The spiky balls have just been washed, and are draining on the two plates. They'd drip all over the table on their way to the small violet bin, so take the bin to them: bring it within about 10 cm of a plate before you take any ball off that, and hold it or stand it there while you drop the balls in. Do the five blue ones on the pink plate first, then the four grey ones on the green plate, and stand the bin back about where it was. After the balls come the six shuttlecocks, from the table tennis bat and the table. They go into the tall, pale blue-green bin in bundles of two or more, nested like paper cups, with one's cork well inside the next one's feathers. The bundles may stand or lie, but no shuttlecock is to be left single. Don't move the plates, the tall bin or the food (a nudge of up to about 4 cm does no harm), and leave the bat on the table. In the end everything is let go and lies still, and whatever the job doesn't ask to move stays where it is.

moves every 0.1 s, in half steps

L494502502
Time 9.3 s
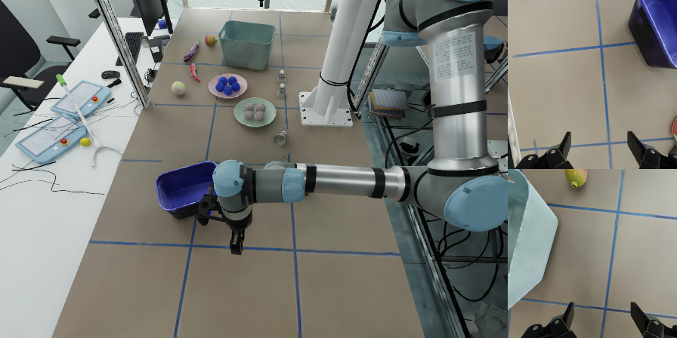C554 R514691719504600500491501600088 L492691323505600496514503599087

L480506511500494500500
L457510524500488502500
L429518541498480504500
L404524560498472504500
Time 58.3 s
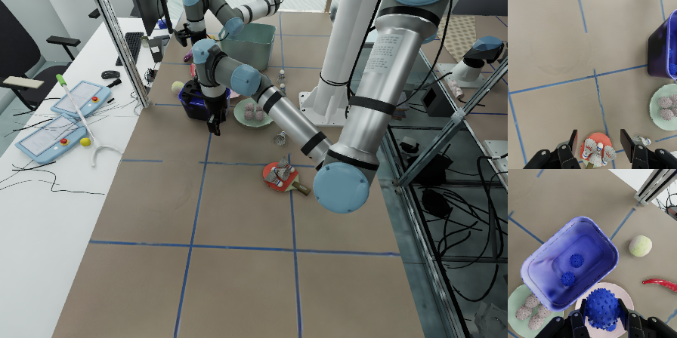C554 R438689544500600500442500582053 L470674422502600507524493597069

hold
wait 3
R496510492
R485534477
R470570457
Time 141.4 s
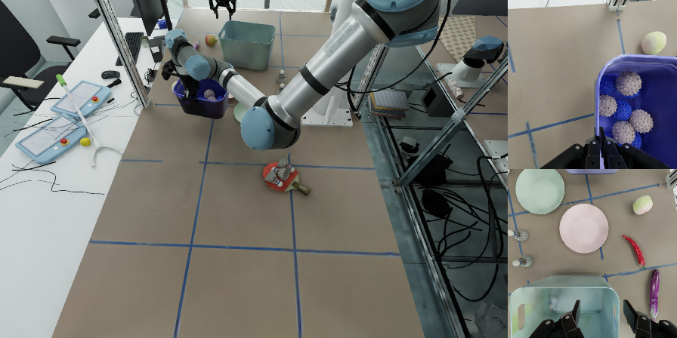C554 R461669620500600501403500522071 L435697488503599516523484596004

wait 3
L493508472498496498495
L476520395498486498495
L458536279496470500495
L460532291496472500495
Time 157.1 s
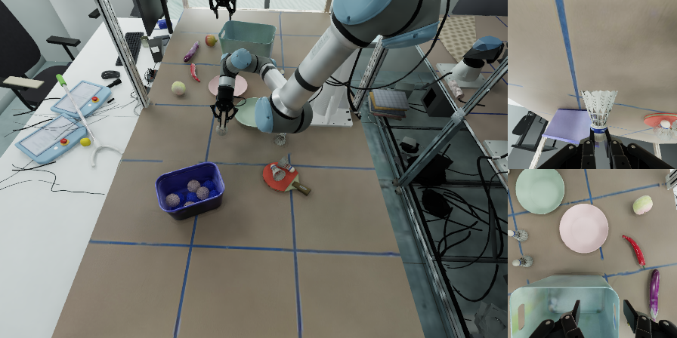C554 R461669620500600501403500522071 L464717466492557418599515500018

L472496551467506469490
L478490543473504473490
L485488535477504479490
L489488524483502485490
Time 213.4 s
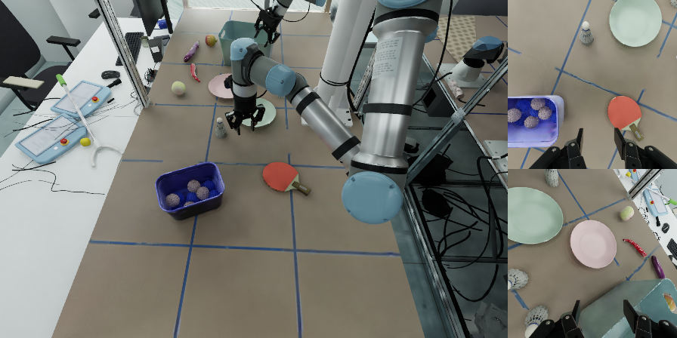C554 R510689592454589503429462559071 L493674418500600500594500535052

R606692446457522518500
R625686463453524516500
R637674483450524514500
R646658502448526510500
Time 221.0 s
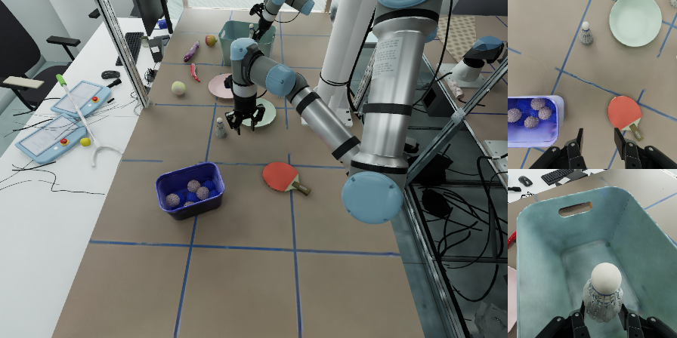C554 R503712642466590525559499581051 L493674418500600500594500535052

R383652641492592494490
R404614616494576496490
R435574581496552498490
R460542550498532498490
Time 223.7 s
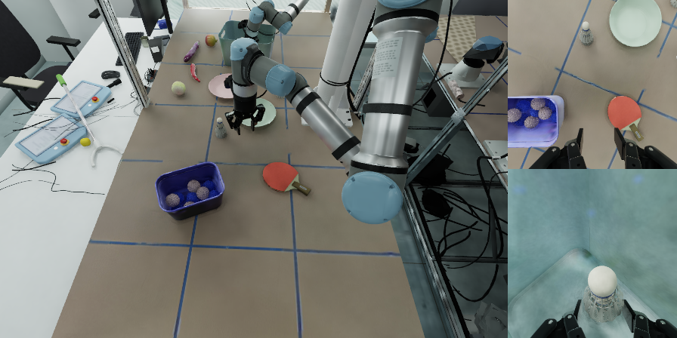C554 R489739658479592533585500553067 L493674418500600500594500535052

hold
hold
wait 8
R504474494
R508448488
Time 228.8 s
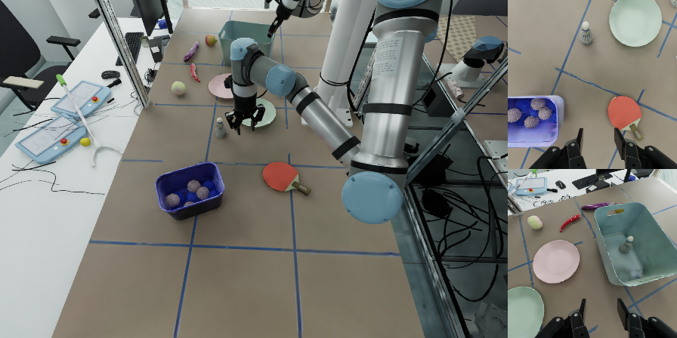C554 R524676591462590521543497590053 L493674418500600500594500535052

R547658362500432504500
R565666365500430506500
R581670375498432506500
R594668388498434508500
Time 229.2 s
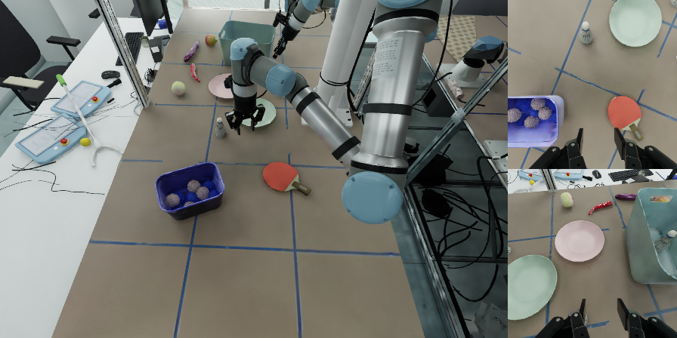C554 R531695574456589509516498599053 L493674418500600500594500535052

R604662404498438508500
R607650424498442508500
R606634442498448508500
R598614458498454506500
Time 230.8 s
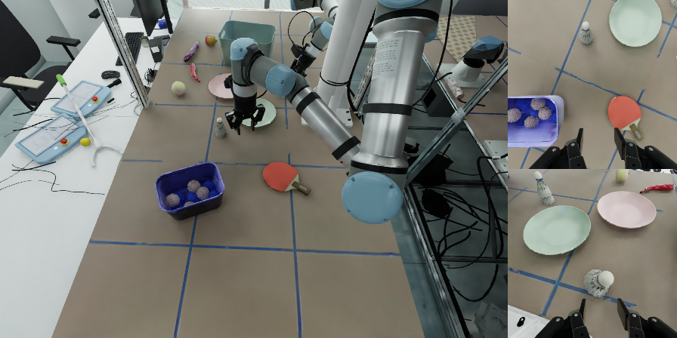C554 R552724561451587489478500597053 L493674418500600500594500535052

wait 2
R498510498
R496522498
R496534496
R494542496
R494544496
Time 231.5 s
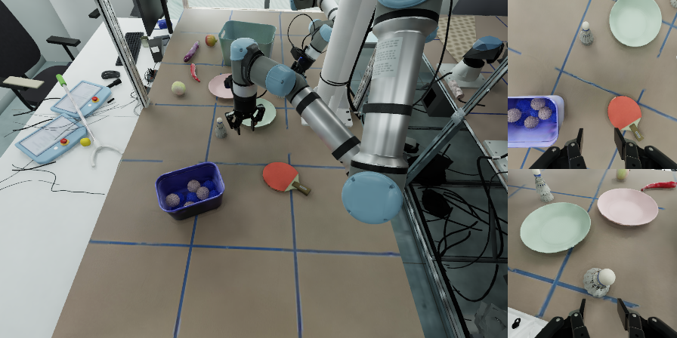C554 R552728561451587489477499597053 L493674418500600500594500535052

R494546496
R496546494
R490546494
R486544493
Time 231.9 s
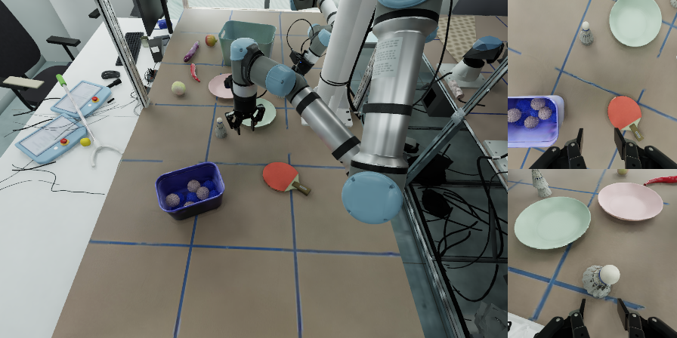C554 R552733561451587489477499597053 L493674418500600500594500535052

R480542493
R476542493
R474542493
R474542493
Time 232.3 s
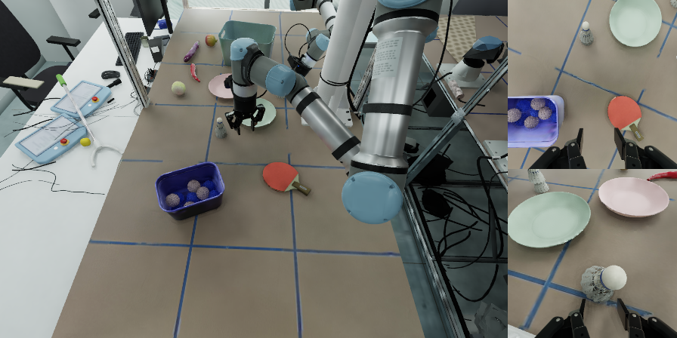C554 R549739560451587489477499597053 L493674418500600500594500535052

R474540493
R470534491
R464526489
R462520489
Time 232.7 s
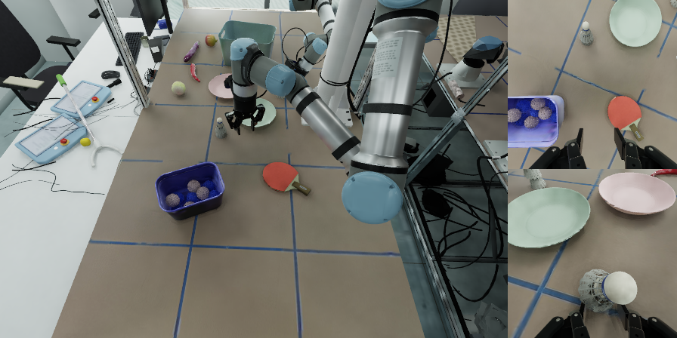C554 R546743559451587489478499597053 L493674418500600500594500535052

R468512491
R478506493
R486502495498500500460
R492500496498500500460
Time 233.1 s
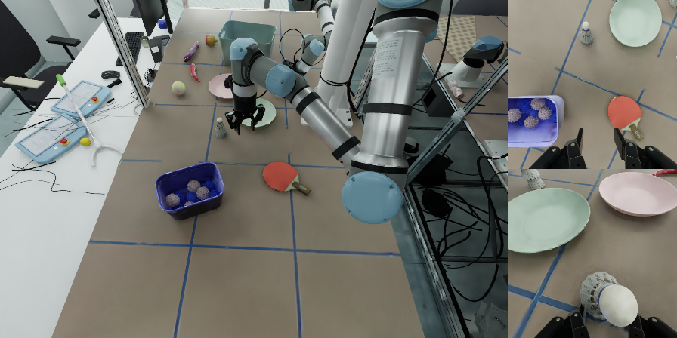C554 R543744559451587489477500597053 L493674418500600500594500535052

R494500496500500500460
R496500498
R498464498
R500430500
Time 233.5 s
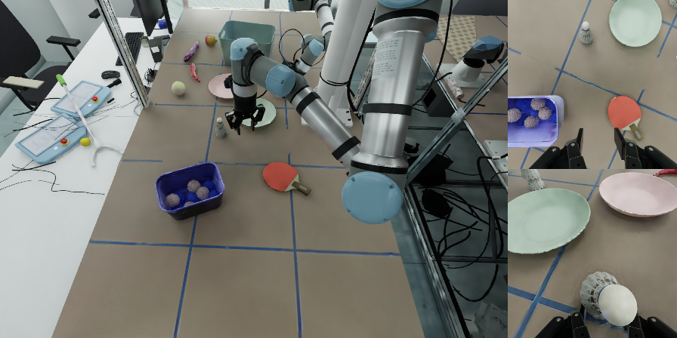C554 R543743558451587489477500597052 L493674418500600500594500535052

R494384510
R491352520
R476344551
R463344579
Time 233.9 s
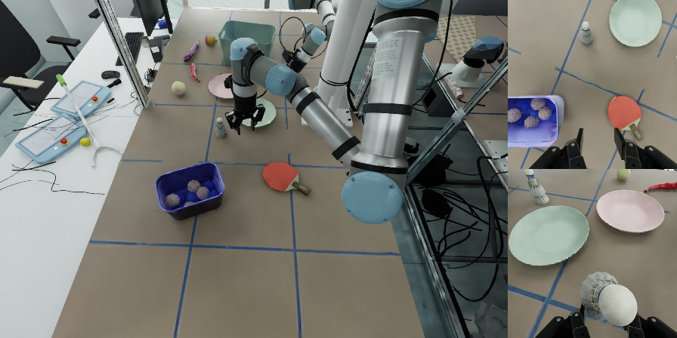C554 R541728561451587489477499597052 L493674418500600500594500535052

R467384571
R457392592
R452398604
R442392620
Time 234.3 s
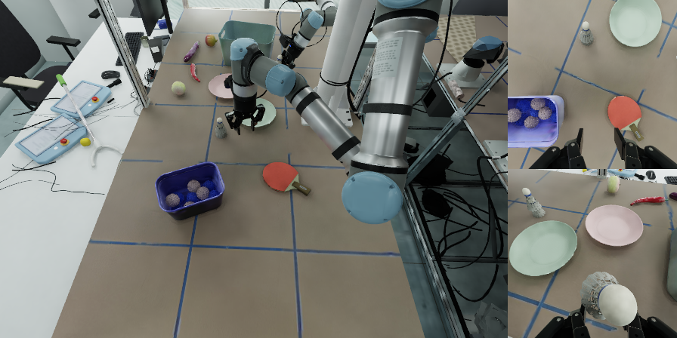C554 R536714572451587489477499597052 L493674418500600500594500535052

R437386632
R450410604
R450408608
R448406612
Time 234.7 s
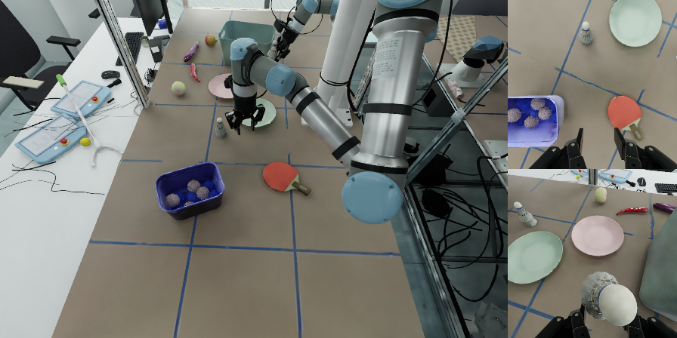C554 R529702587451587489477499597052 L493674418500600500594500535052

R443396624
R437388634
R452410604
R450408606
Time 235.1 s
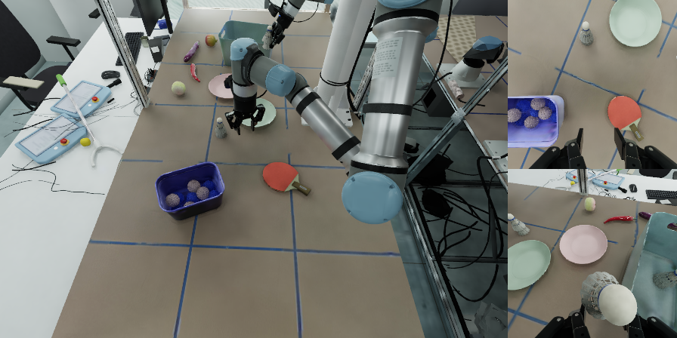C554 R522691601451587489478499597052 L493674418500600500594500535052

R448406610
R443396622
R437388632
R452410604
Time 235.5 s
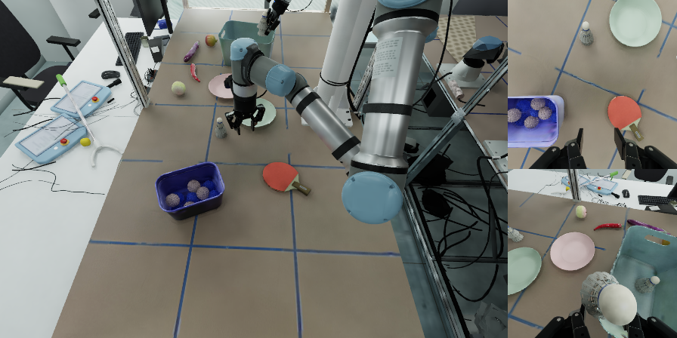C554 R515680615451587490478499597052 L493674418500600500594500535052

R456416598
R459420592
R469438569
R480456549
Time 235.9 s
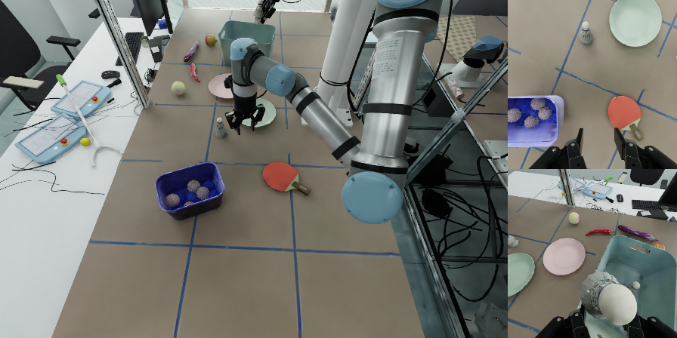C554 R510671626451587489478499597052 L493674418500600500594500535052

R489472526
R494484512
R498490506
R500494502
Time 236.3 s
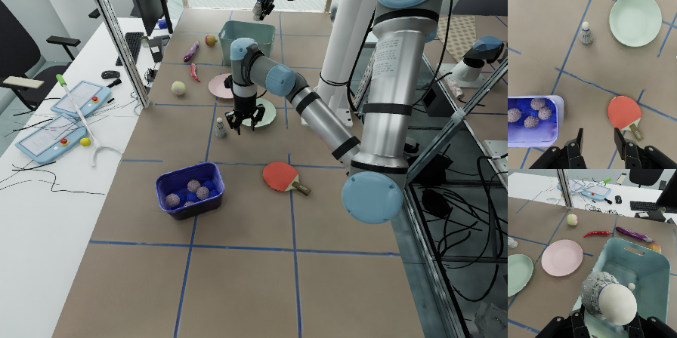C554 R509669628451587489478499597052 L493674418500600500594500535052

hold
hold
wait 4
R498518500
R492558504502498494490
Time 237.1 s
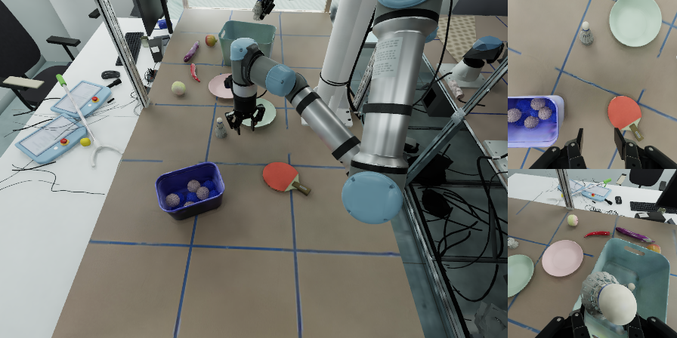C554 R509669628451587489477500597052 L493674418500600500594500535052

R486616513503496486490
R479680525507494478490
R475730535509492470490
R474764547511490466490
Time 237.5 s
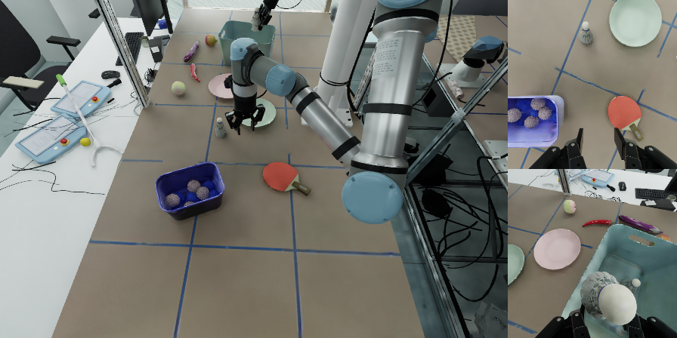C554 R507687631459591490475499597052 L493674418500600500594500535052

R479710539509492472490
R484710545507492472490
R486698547507494472490
R490686546505494474490
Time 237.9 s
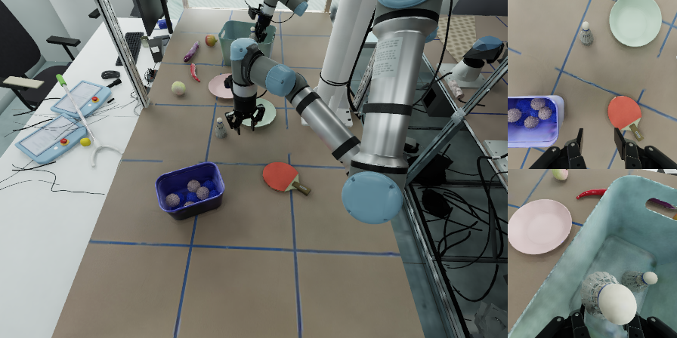C554 R505714636471595492472499596051 L493674418500600500594500535052

R492652540505496478490
R495604528503496484490
R497562518502498490490
R496532510
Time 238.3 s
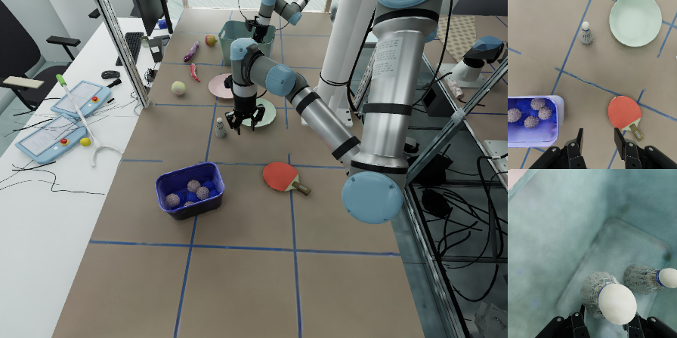C554 R505728640478597493470500595051 L493674418500600500594500535052

R496514506
R496506502
R498502502
hold
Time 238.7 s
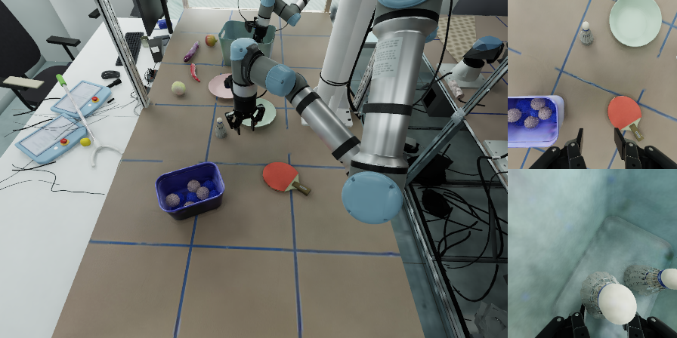C554 R505730640479598493470500595051 L493674418500600500594500535052

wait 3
R500512500
R500524500
R500536500
R502544498
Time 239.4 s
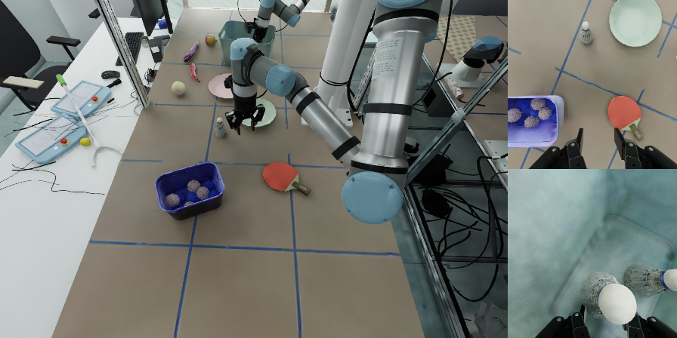C554 R504732640479598493470500595051 L493674418500600500594500535052

R502548498
R502550498
R502546498
R502534498
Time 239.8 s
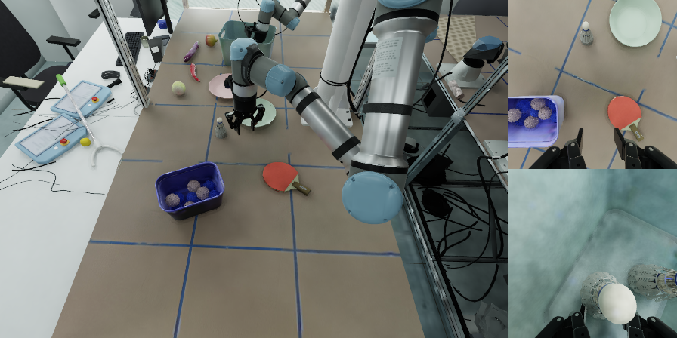C554 R504737640479598493470500595051 L493674418500600500594500535052

R502522498
R502514500500500500517
R502508500500500500517
R502504500500500500517
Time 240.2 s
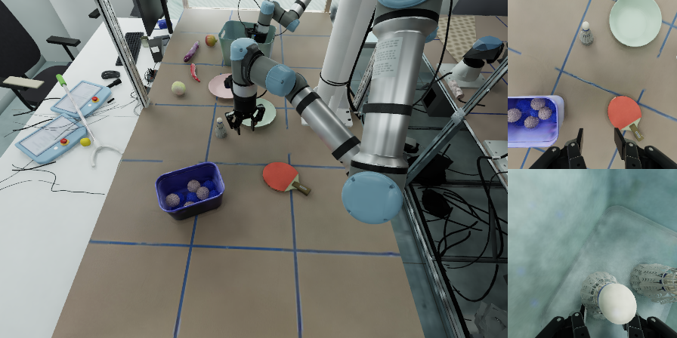C554 R504740640479598493470500595052 L493674418500600500594500535052

R500500500500500500517
R500498500500500500517
hold
hold
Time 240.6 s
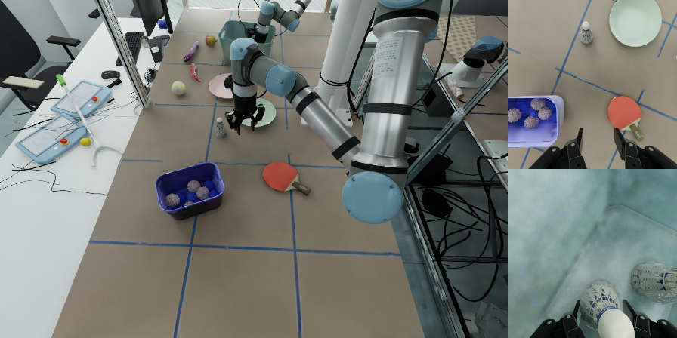C554 R504740640479598493470500595068 L493674418500600500594500535052

hold
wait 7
R504474502
R510448502
R514416503
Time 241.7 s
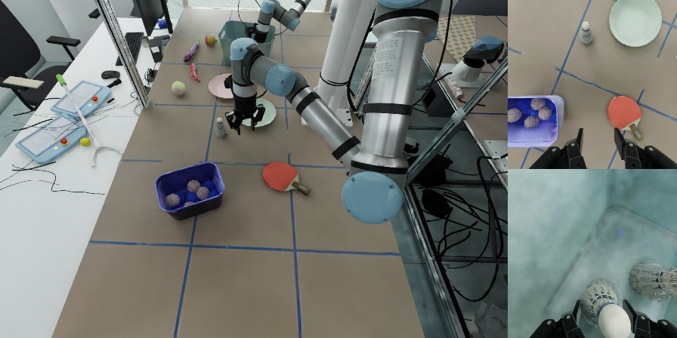C554 R505737640479598493470500595069 L493674418500600500594500535052

R516392503
R516366503500500500484
R514346503500500500484
R507332486500500500484
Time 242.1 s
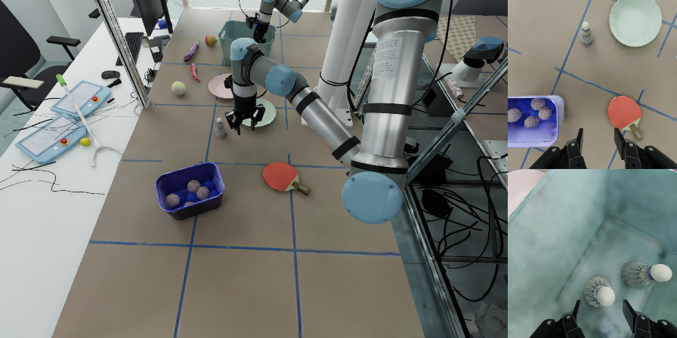C554 R506722641479598493470500595064 L493674418500600500594500535052

R501324468
R491336432500500500494
R482348403
R483390413
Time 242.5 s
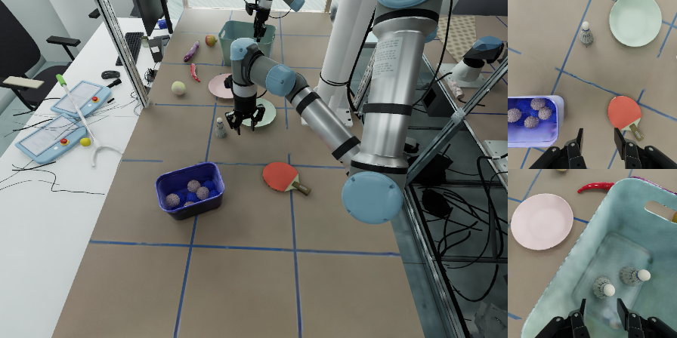C554 R506702634479598494470500595053 L493674418500600500594500535052

R478400399
R474404387
R469398371
R467392357
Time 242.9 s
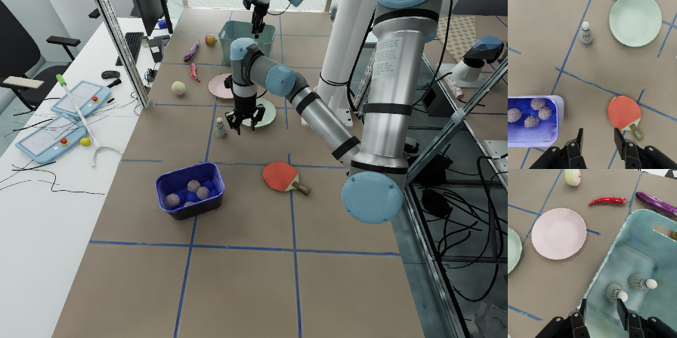C554 R503691621479598494470500595053 L493674418500600500594500535052

R474414387
R476420395
R476424401
R483442425
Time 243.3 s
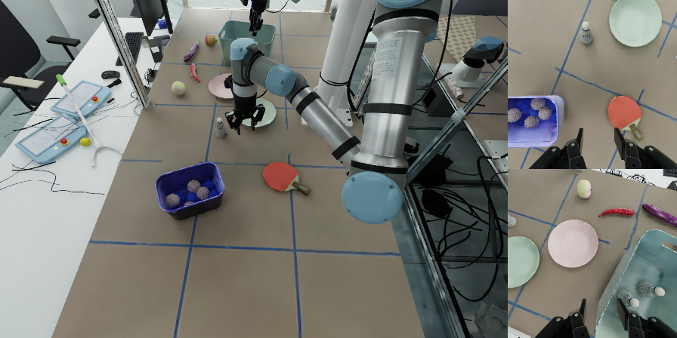C554 R499681608479598494470500595053 L493674418500600500594500535052

R488458446
R493476468
R495486482
R498494490
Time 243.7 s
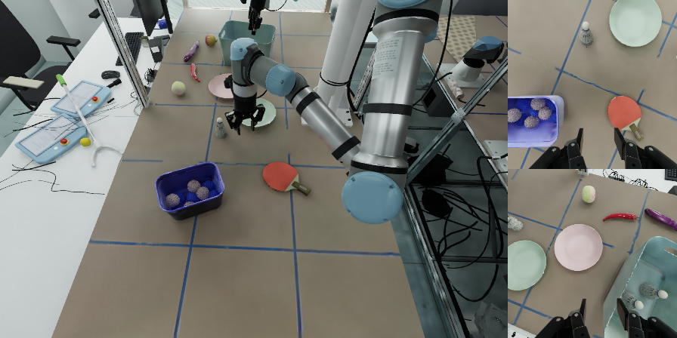C554 R498677603479598494470500595053 L493674418500600500594500535052

R500496494
hold
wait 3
R500502504
R500502502
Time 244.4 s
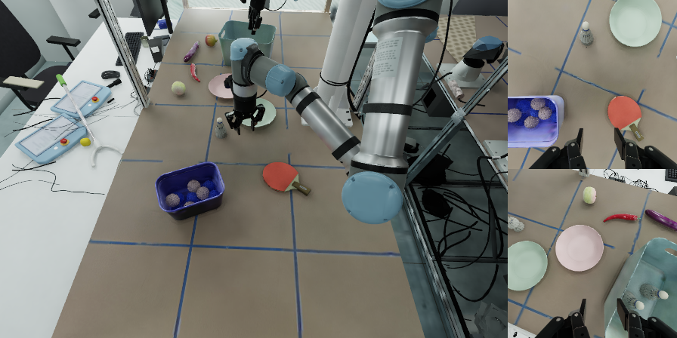C554 R498676602479598493470500595053 L493674418500600500594500535052

hold
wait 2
R496506496
R483518481500498502500
R462538457500498504500
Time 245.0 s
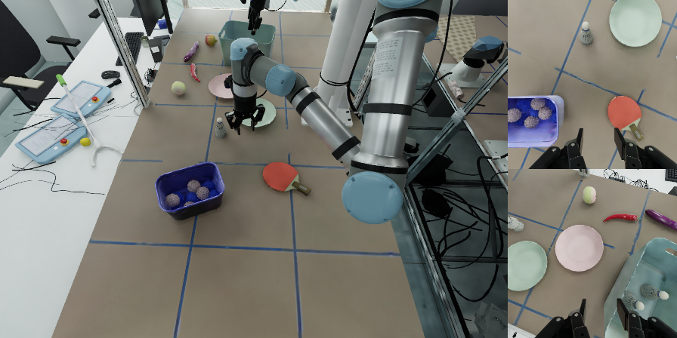C554 R498677602479597493470500595053 L493674418500600500594500535052

R439562424500494506500
R418584391500492508500
R401606358498490512500
R389624326499490514500
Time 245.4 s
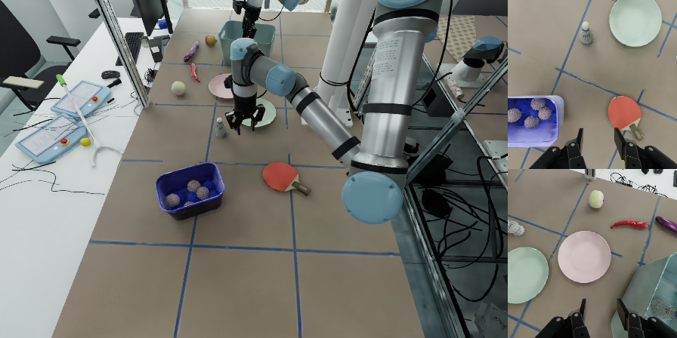C554 R489686590476597493467499594053 L493674418500600500594500535052

R384638296497488516500
R412608335496492512500
R415614315496490512500
R420616295496490512500
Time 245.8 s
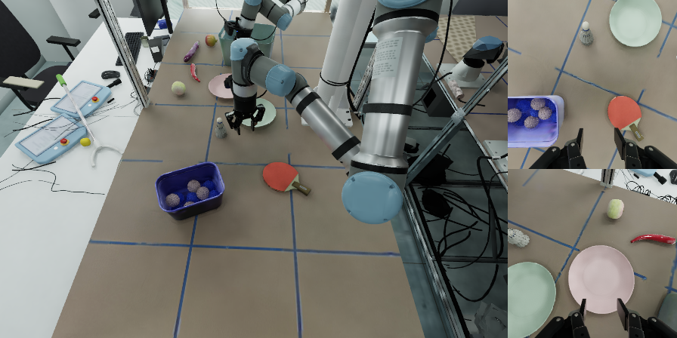C554 R476701569470595490463498593053 L493674418500600500594500535052

R423626263495488514500
R443600306494490512500
R452600292495490514500
R464598281493492514500
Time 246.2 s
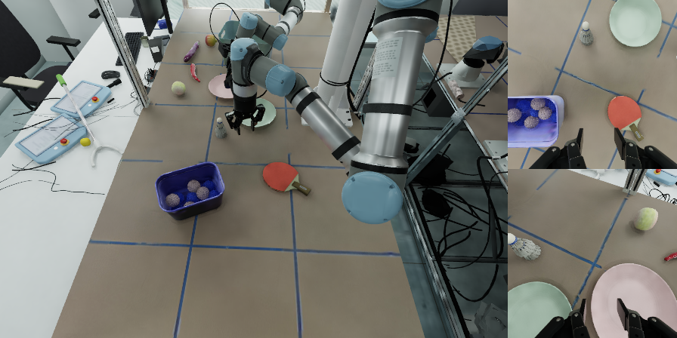C554 R468715543466593487459498591053 L493674418500600500594500535052

R473600261493490514500
R483576309492494512500
R493570304492492512500
R503562308492494512500
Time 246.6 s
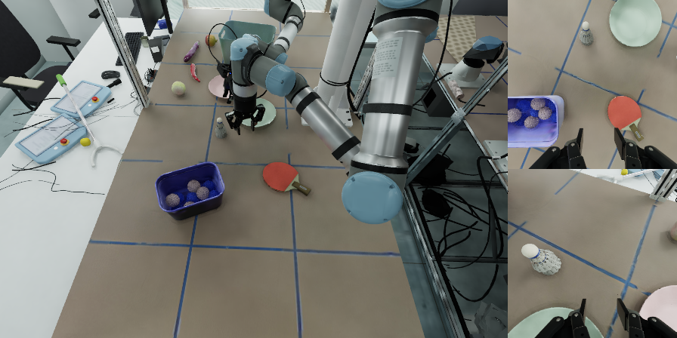C554 R466725518461590483457498590053 L493674418500600500594500535052

R513558305492494512500
R519550311492494510500
R524542331492494510500
R523530361492496508500
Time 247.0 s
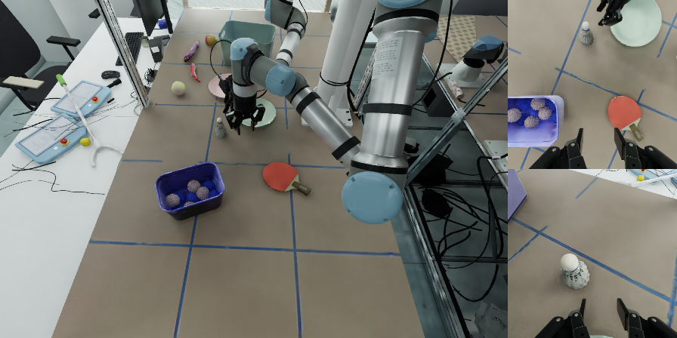C554 R467732496457588479454499589053 L493674418500600500594500535052

R520520397494496506500
R513512433
R508506460
R505502478
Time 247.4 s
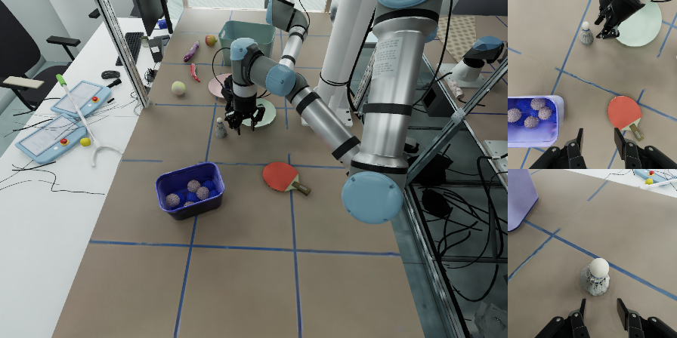C554 R469734487456587477453500588053 L493674418500600500594500535052

R504500488
R502498492
R502498494
R500498496
